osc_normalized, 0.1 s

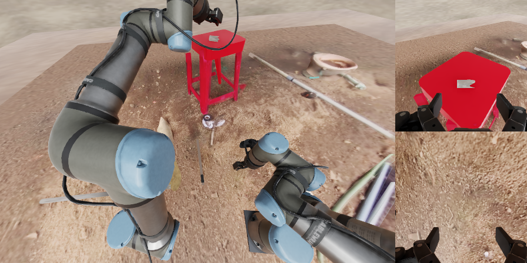R 277 -224 154, 2 0 -100, 17 -98 0, 88. L 801 3 646, 82 -31 -47, -35 -94 1, 86. Camera 87 5 794, 55 6 -83, 6 -100 -3

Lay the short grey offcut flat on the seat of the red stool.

done
